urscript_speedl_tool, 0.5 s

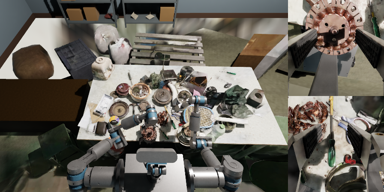R 260 1244 672, -16 95 25, 94 7 33, 43. L 38 1207 489, 1 100 0, 98 -1 20, 62. Camera 1372, 0 83 56, 100 1 0

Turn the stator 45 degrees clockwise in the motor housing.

speedl(in_tool([0.000, 0.000, 0.000, 0.00, 0.00, 0.00]), a=5) # right
rq_move(133) # right
speedl(in_tool([0.006, -0.011, 0.033, 0.01, -0.01, -0.01]), a=5) # left
rq_move(172) # left
